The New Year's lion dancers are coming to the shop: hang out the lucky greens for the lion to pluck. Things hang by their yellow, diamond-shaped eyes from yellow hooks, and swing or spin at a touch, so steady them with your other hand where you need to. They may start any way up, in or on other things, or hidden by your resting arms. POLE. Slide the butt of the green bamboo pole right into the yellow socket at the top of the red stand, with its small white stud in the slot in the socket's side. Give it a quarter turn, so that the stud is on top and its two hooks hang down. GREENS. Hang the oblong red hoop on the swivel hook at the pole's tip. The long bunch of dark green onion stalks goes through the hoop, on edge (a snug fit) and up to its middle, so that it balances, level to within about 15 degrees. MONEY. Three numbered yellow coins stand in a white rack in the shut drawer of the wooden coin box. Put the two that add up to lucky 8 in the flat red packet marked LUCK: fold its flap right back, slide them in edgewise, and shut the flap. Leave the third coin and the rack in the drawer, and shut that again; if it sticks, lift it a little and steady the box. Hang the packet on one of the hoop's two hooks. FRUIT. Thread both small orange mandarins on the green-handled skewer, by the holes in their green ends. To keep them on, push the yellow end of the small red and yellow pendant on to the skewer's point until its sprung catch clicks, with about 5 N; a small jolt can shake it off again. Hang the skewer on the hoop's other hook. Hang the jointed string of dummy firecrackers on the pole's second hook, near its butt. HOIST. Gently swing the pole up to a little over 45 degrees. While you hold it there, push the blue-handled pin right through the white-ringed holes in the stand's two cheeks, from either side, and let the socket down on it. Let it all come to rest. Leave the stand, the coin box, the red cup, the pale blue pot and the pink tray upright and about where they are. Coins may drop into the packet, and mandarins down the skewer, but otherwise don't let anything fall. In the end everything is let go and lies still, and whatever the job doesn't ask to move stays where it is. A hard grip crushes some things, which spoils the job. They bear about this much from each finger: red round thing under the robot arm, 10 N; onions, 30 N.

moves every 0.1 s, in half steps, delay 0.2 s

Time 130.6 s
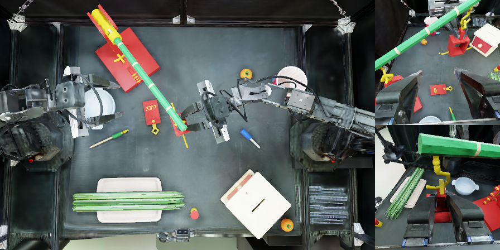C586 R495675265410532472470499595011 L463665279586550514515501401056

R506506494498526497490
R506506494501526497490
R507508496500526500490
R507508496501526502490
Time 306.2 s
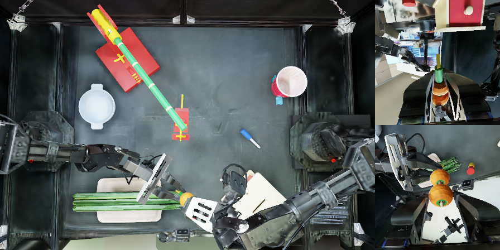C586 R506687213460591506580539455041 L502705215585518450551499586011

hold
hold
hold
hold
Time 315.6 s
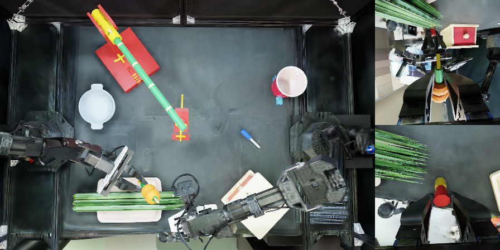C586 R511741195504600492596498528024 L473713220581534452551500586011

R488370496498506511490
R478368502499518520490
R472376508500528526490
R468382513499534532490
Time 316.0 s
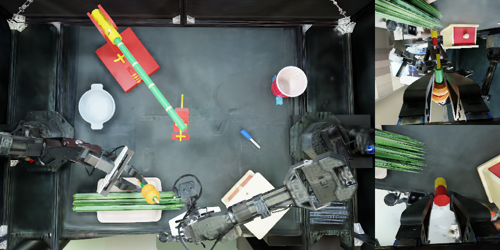C586 R511724197501600494598501521024 L473713220581534452551500586011

R467388512500534533490
R469392511500534533490
R469392511500532533490
R469390511501532535490
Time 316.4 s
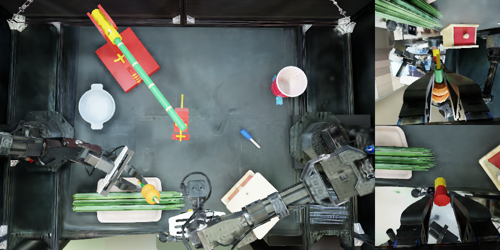C586 R506711200486599497599514501024 L473713220581534452551500586011

R470392512501534535490
R471392511500534533490
R473392513500532533490
R472392516502534532490
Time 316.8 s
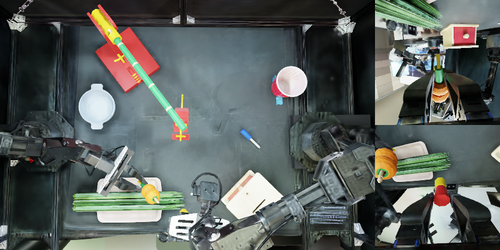C586 R502696204469595504593531480024 L473713220581534452551500586011

R473390517502534532490
R473394517502534532490
R473398517502534532490
R475434513501522523490
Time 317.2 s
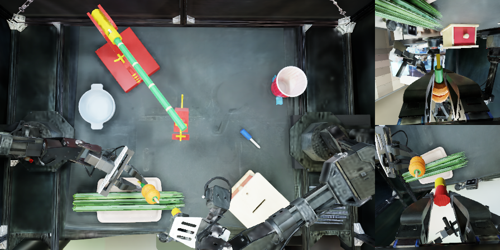C586 R497681207456589514580546462024 L473713220581534452551500586011

R483474506501508513490
R483498504500504507490
R484504505499502506490
R486512504
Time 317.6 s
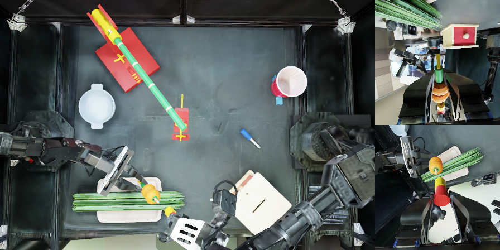C586 R494674209449584519572553455024 L473713220581534452551500586011

R487512509
R488512508501504502490
R492508505
R493502504
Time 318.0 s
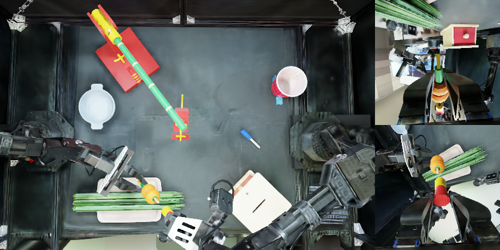C586 R492676210449584519571554455024 L473713220581534452551500586011

R495500503
R495500503
R495498503
R495498503
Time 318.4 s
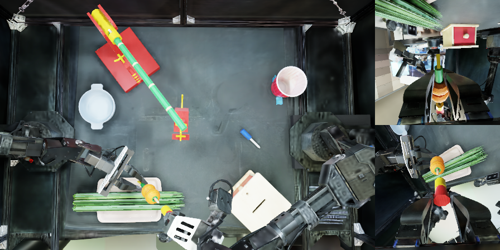C586 R492676210449584519571554455024 L473713220581534452551500586011

R497498502
hold
hold
hold
hold
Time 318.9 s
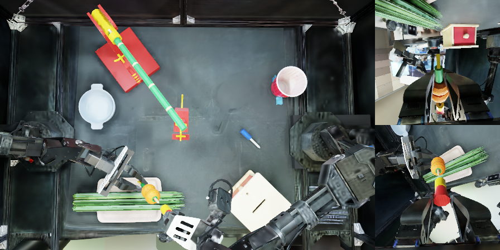C586 R492676210449584520571554454024 L473713220581534452551500586011

R495504503
R490510506
R490516506498502501490
R493520507
R495522503
R496522505
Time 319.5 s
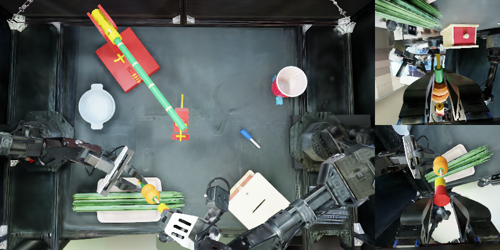C586 R490677211447583519569555453024 L473713220581534452551500586011

R494522506
R496524505
R498516504
R501512502
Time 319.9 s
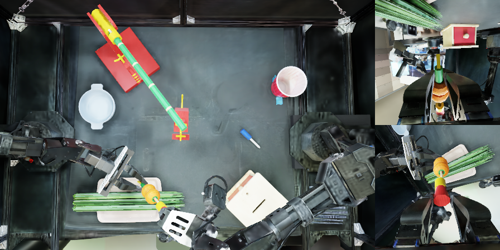C586 R489679212447583519569555453024 L473713220581534452551500586011

R503510501
R503510501
R503510501
R503510501
R503508501
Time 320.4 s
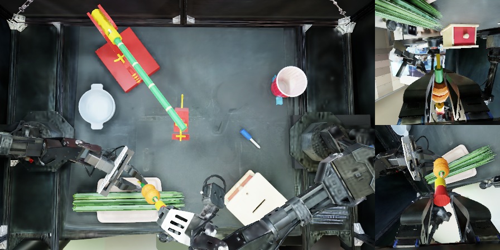C586 R488680212447583520569555453024 L473713220581534452551500586011

R502504499
hold
hold
hold
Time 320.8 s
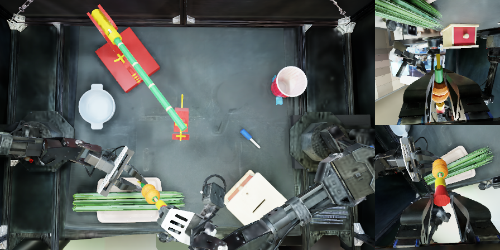C586 R489681212448583520569555453024 L473713220581534452551500586011

R503502501
R503502501
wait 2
R502494499
R502494499
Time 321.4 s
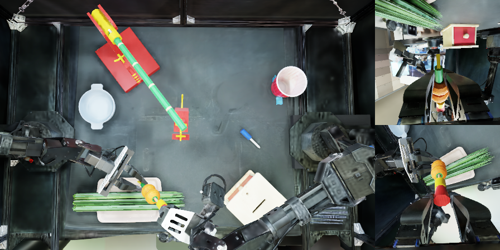C586 R489682212449583520570554453024 L473713220581534452551500586011

R502494499
R502494499
R502496499
R502494499
R500494500
R500496500
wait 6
R496502500497498499490
R492506503
R490510504
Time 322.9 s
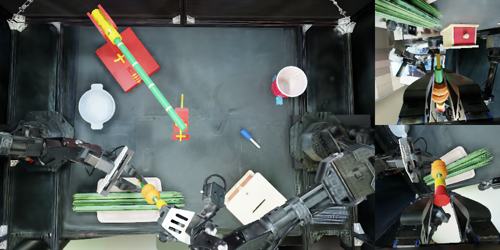C586 R489681212448583519570554453024 L473713220581534452551500586011

R491516508
R491518508
R489522509
R489526509
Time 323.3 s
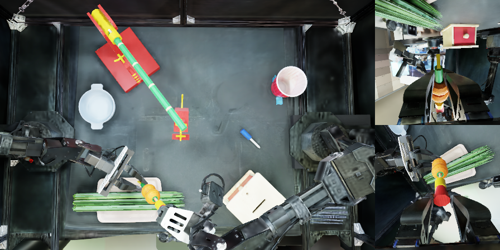C586 R488682212447583518569554452024 L473713220581534452551500586011

R489530509
R491528508
R489530509
R487534513
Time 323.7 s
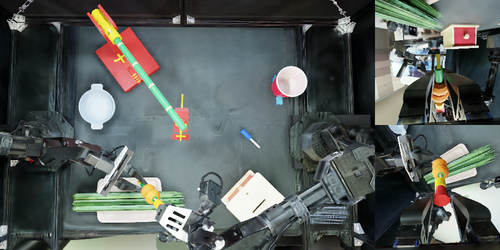C586 R487683212447583517569554453024 L473713220580535452552500586011

R487534513 L503498501
R488532515501500494490 L506494501
R488530515501502494490 L504494502
R489528516503502493490 L504494502
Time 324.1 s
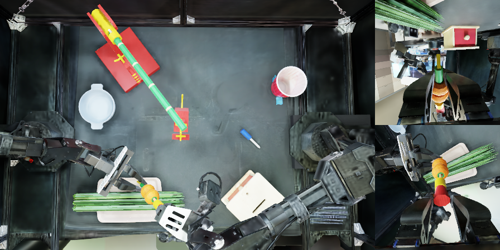C586 R487684212446583516569554453024 L473714219580535451552500585011

R490522514 L504494502
R490518511 L504496502
R493510504
R495508503
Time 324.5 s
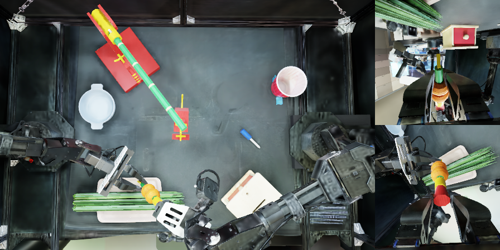C586 R486686213448584517570553453024 L473713220581535452551500586011

hold
hold
hold
R500498500501500502519
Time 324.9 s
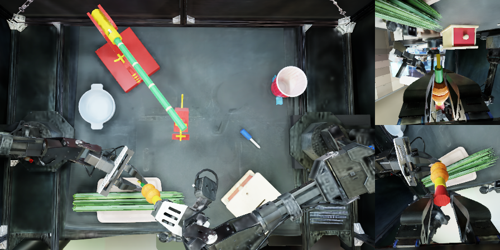C586 R485687214449584518571553453024 L473713220581535452551500586011

R500498500499500503519
R501500502500500500515
hold
R505502497 L497504499
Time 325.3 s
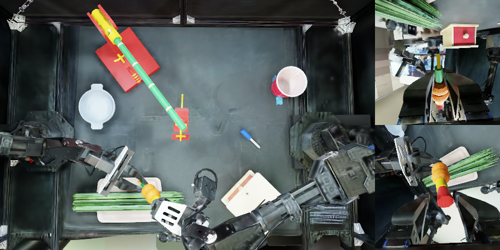C586 R485687214448584518570553453041 L474713220581534452551500586011

R504500495 L497504499
R504500495
R502500496
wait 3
R513480491
R524460485
R538438492503492505493
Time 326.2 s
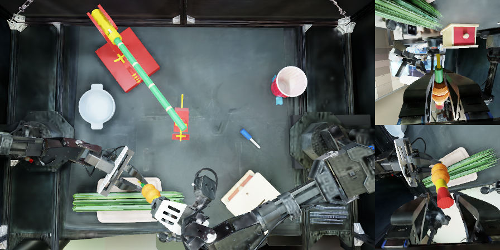C586 R485688214450584519571553453041 L474713220581534452551500586011

R544424502508484509493
R544440531518476513500
R541466550524470511500
R537480557526468512500 L498500511517504504491
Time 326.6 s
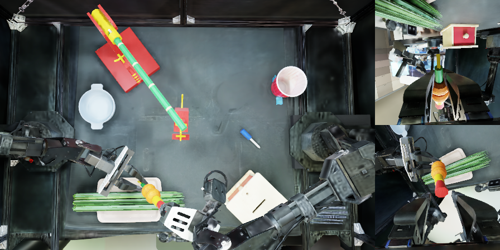C586 R493679215446582519573557462035 L474713220581534452551500586011

R534484561526466512500 L498498523530510507491
R533486567526468512500 L502490532539512506491
R531486568527468513500 L505486537543512504491
R532488565527468513500 L504486536544514502491
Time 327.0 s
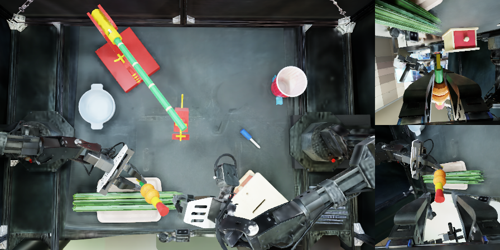C586 R500676224437576518575565489035 L472713222577544453555491583011

R534490564526466512500 L503486534544516502491
R534492564526468512500 L501486535547516503491
R532492565526468512500 L502486537549516502491
R533492562526468512500 L502484537549518502491
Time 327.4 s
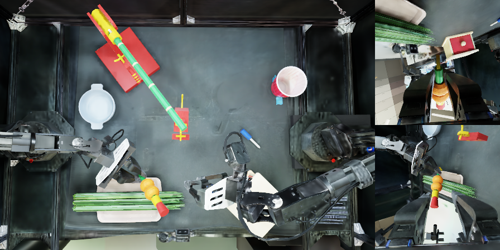C586 R507673236427567515569570520035 L471712228569560461564474573011

R533496562525468510500 L503484538549518502491
R532498561525468510500 L503484538549518502491
R532498561525468510500 L503482538549518502491
R529498557525470510500 L503482534549520502491
